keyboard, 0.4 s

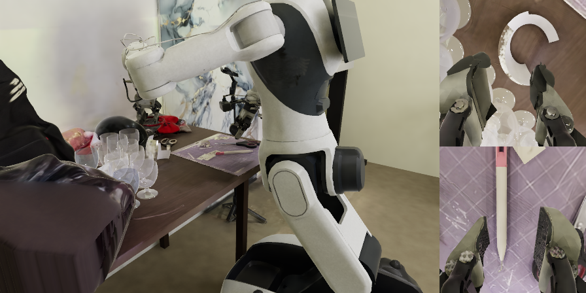R 63 465 1352, -46 88 -10, -20 0 98, 42. L -262 376 1266, 2 95 30, 100 0 -7, 32. Camera 541, 0 35 94, 100 0 0

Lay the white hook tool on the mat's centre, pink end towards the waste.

R> a7 r1 s9 j2 x1
